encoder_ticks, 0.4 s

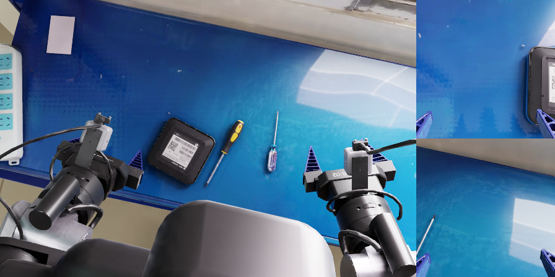R joints 25 -24 8 -135 -25 43 -99, 329 -199 107, 78 28 -57, 34 -94 0, 96. L joints 38 17 -11 -145 9 55 89, 248 215 88, 67 -11 -74, -16 -99 0, 94. Camera 129 8 1139, 16 3 -99, 21 -98 0
2331,1772,2138,514,1763,2537,926,96,2483,2238,1924,396,2145,2675,3057,94

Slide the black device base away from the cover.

2343,1609,2201,502,1642,2452,862,84,2232,2264,1909,404,2149,3025,2982,83
